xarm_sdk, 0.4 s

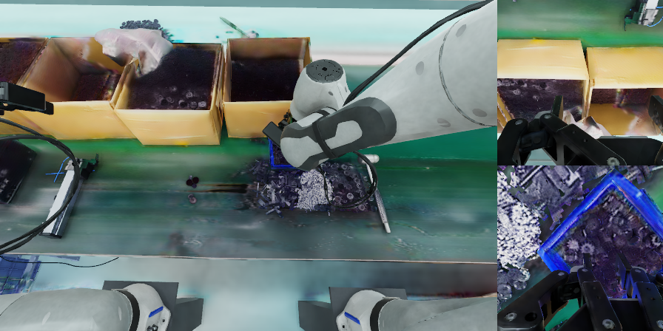R 475 -119 69, 12 0 -99, 70 71 9, 30. L 346 427 380, 46 0 -89, -2 100 -1, 88. Camera 67 13 713, 46 1 -89, 3 -100 0
right.set_servo_cartesian([475.0, -118.6, 69.1, 174.9, 5.0, 135.2])
right.set_gripper_position(288)
left.set_servo_cartesian([346.4, 426.9, 380.1, -179.5, 27.1, -178.5])
left.set_gripper_position(850)

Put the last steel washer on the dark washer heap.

right.set_servo_cartesian([474.8, -119.2, 121.4, 174.6, 5.0, 135.1])
right.set_gripper_position(292)
left.set_servo_cartesian([346.3, 426.9, 380.2, -179.6, 27.1, -178.5])
